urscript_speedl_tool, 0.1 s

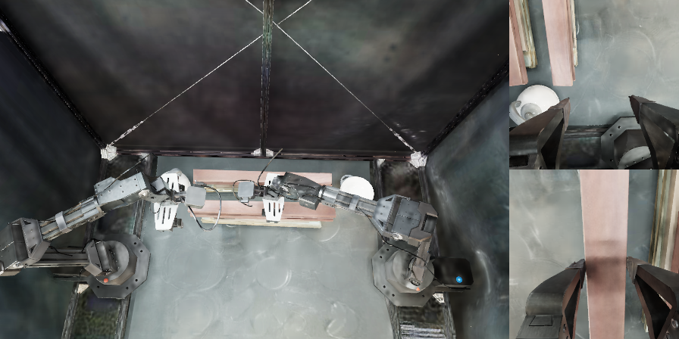R 34 1121 369, -26 96 0, 3 1 100, 41. L -204 975 305, 25 97 0, -3 0 -100, 62. Camera 1251, 0 91 41, 100 0 0

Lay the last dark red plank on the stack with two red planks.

speedl(in_tool([-0.006, 0.000, 0.026, 0.00, 0.00, 0.00]), a=5) # right
rq_move(141) # right
speedl(in_tool([0.000, 0.000, 0.000, 0.00, 0.00, 0.00]), a=5) # left
rq_move(2) # left
